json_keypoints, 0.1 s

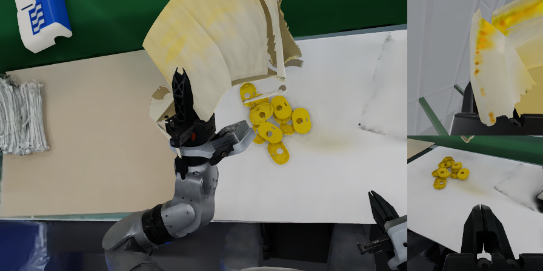R 156 -130 80, 84 39 -38, 42 -91 0, 0. L 302 124 322, 76 -6 64, 61 -28 -75, 5. Camera 152 -11 711, 16 27 -95, 5 -96 -26
{"right": {"points": [55.5, -176.7, 125.4, 152.0, -121.1, 79.5, 160.4, -139.3, 79.6]}, "left": {"points": [210.6, 130.6, 244.5, 310.0, 120.3, 312.2, 294.7, 127.3, 330.9]}}

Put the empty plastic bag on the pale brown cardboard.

{"right": {"points": [55.6, -176.4, 125.6, 152.1, -120.8, 79.7, 160.5, -139.0, 79.8]}, "left": {"points": [209.3, 136.9, 239.9, 308.3, 134.7, 308.5, 296.4, 141.6, 323.0]}}
